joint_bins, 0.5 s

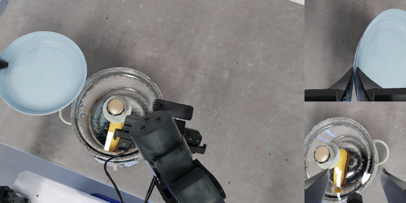R joints 52 96 104 -63 9 42, 293 2 257, 44 32 -84, 16 -95 -27, 69. L joints 31 91 97 -85 35 15, 312 369 243, 40 -41 -82, 11 -87 48, 4. Camera 204 -27 806, 24 9 -97, 33 -94 0

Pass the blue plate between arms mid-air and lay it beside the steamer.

141 141 137 129 144 127 202 159 151 142 119 133 159 0
